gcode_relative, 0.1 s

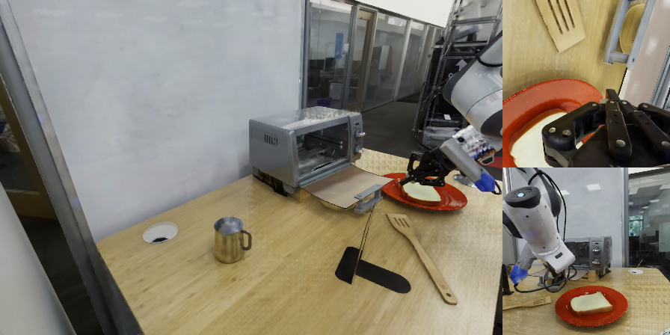R 512 -225 87, 62 18 -77, 74 22 64, 0. Camera 299 564 444, 70 -58 -41, -64 -77 -1

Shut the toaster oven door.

G91 G1 X4.0 Y-0.7 Z-5.2 A0.0 B0.0 C0.0 S0.0
